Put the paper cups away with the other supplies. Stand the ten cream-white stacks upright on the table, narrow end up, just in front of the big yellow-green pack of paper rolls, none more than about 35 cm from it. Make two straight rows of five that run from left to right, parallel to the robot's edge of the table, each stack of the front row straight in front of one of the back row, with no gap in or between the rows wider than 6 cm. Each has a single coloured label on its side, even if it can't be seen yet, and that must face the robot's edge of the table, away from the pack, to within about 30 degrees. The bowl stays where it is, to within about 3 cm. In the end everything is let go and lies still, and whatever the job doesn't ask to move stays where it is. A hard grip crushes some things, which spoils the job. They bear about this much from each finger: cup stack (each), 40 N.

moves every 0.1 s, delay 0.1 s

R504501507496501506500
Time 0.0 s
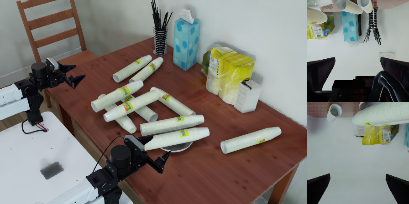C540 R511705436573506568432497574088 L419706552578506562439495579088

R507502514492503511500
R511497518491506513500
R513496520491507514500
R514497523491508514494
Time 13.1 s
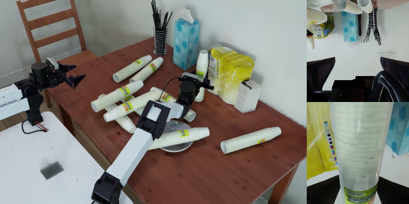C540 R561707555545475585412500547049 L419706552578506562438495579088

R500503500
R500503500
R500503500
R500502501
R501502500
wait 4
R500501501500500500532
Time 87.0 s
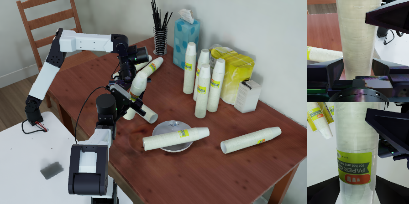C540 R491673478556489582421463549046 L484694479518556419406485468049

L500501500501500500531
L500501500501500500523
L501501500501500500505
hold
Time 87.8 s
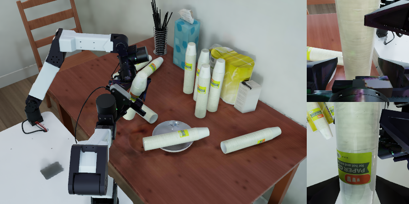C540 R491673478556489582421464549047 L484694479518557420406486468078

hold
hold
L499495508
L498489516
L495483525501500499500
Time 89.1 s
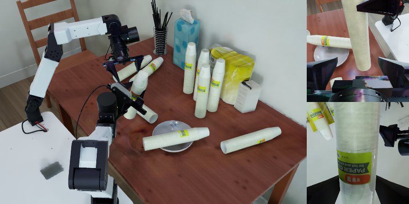C540 R494674483559492580423465553047 L478685504531564429407506465078

R518502518497509500490 L495500520509500489500
R522504523496511499490 L494503520509500490500
R525507526495512499490 L493503524510499489500
R516505516497508499490 L496501515507500491500
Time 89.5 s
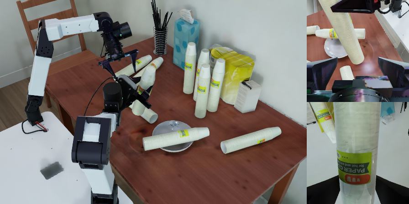C540 R501677493568496573430469564047 L475686512540567437409521465078

R516503516498508499490 L496501515507500491500
R521504522497511499490 L494502519509499490500
R524509526495513499490 L492501524511499488500
R516506516496509500490 L496500516508500491500
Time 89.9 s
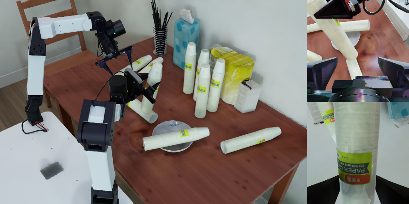C540 R509679501577498564438472573047 L471687518547568444412534467078

R516504516497508499490 L496500516507500491500
R520504523496510499490 L494500520508499489500
R523507529495511499490 L492498525510499487500
R514506517496508499490 L496497517508500490500
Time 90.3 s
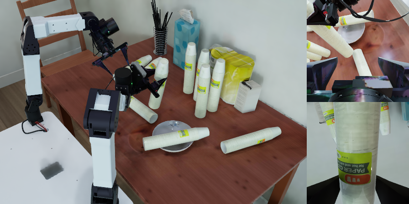C540 R516681511584499554447476581047 L468688526556567452417547469078

R515506517495508499490 L496497517507500491500
R519505524495509498490 L494498521508499489500
R523507529494510498490 L492496525510499487500
R515507517494507499490 L497495515507500490500
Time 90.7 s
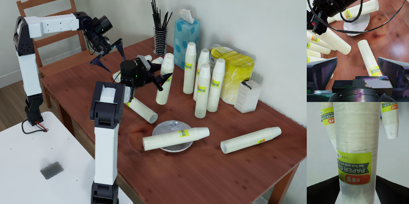C540 R522681520589499546455479587047 L465688533563565458423557471078

R515507516494507499490 L497496514507501490500
R520507523495509499490 L494497518509500488500
R524511527493510499490 L492497523511500487500
R525515525492510499490 L497495514507501490500
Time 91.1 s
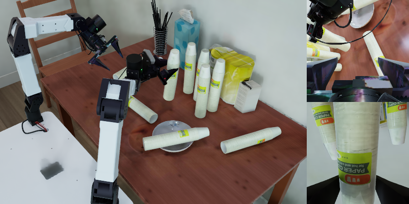C540 R529682529593499537463483591047 L462689540571562465430567476078

R526515523492510499490 L501495505504501494500
R522515518492509499490 L502495500502501496500
R523518515492510499490 L501495500501501497500
R525521515492511499490 L501496500
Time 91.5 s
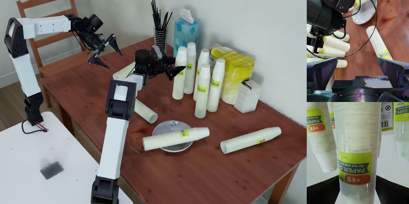C540 R538686537597498526474489596047 L462688541572560467432570478078

R521520510492508500490 L501496499
R515523505492507501490 L501497500
R512521503494506500490 L501498500
R510523502495505500490
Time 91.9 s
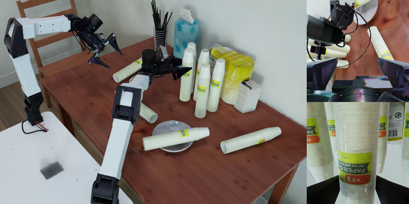C540 R545691540599499517483494598047 L462688541573559466433571479078

R509521501495504501490
R506514501496503501490
R503513500497502500490
R502514500497501500490
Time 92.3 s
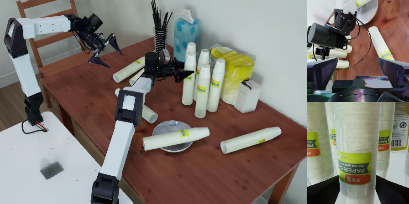C540 R547696541599499514486497599047 L463688541573559466433571479078

R502515500
R502515500
R501516500
R501515500
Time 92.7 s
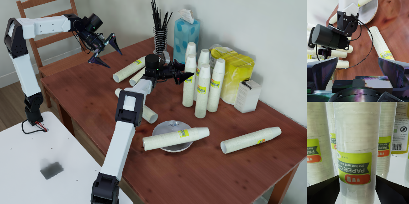C540 R548699541599499513486497599047 L463688541573559466433571479078

R501512500
R501509500
R501508500
R501508500
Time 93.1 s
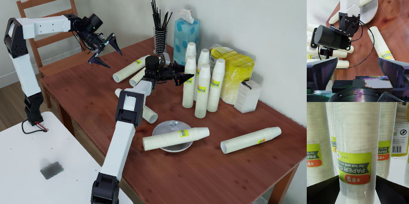C540 R548700541599499513487497599047 L463688541573559466433571479078

R501508500
R500507500
R500507500
R501507500
R501506500
R500506500
R500506500
R500505500
R500504500
R500504500
R500504500499501501534
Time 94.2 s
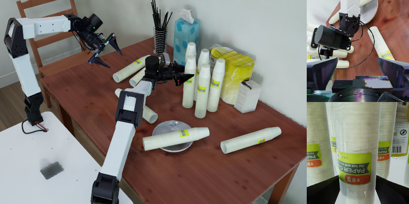C540 R548700541599498513487497599047 L462688541573559466433571479078

R500504500499501501534
R500501499500501500524
R500486500505500499506
R500485500505500499500
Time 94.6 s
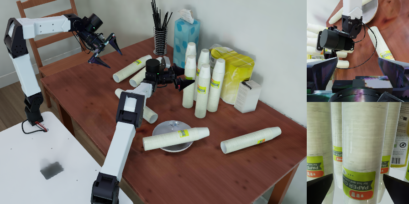C540 R548704541599501512488501599080 L462688541573559466433571479078

R499489500503500499500
R499494500
R499497500
hold
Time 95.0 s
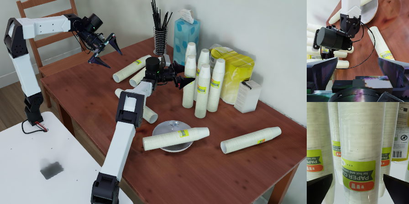C540 R548702541599500512488499599080 L462688541573559466433571479078

hold
hold
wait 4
R491500499
R481500499
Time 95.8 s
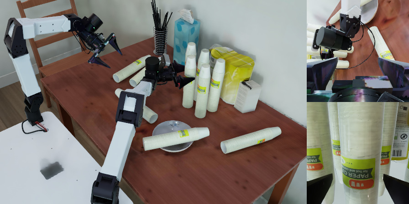C540 R547702540599500512488499599080 L462688541573559466433571479078

R469498496500499501500
R464497493499498502500
R475496494
R487504484498496504500
